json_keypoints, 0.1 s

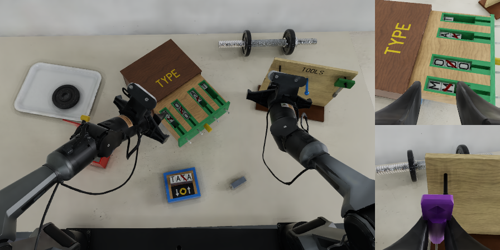R 394 -267 185, 85 -16 -51, -19 -98 -1, 16. L 319 66 192, 58 -47 -67, -67 -74 -6, 36. Camera -1 -4 865, 38 -2 -92, -3 -100 1
{"right": {"points": [292.2, -247.2, 245.9, 397.4, -249.1, 185.5, 390.5, -284.0, 185.1]}, "left": {"points": [250.0, 121.4, 272.8, 300.9, 44.9, 190.8, 338.0, 86.2, 194.1]}}

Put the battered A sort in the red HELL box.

{"right": {"points": [279.5, -232.7, 266.5, 387.7, -229.6, 213.7, 386.2, -249.6, 213.3]}, "left": {"points": [257.8, 103.3, 261.7, 313.1, 26.3, 183.1, 350.1, 67.1, 188.5]}}
